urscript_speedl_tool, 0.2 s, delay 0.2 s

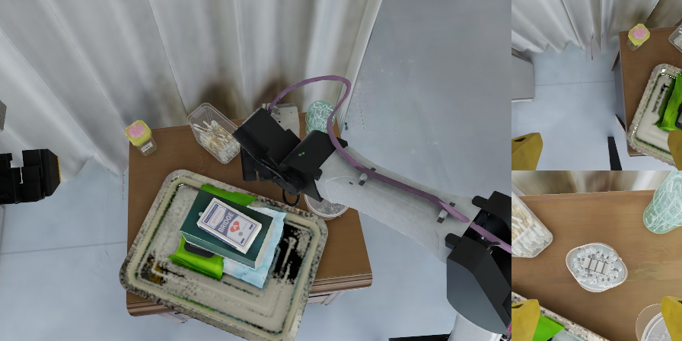R 33 728 352, -5 85 53, 99 0 10, 90. L -347 533 238, -4 87 49, 100 1 7, 94. Camera 847, -2 91 41, 100 2 0

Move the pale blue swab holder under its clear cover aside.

speedl(in_tool([0.000, -0.002, -0.003, 0.00, 0.01, 0.00]), a=5) # right
rq_move(14) # right
speedl(in_tool([0.000, 0.000, 0.000, 0.00, 0.00, 0.00]), a=5) # left
rq_move(0) # left
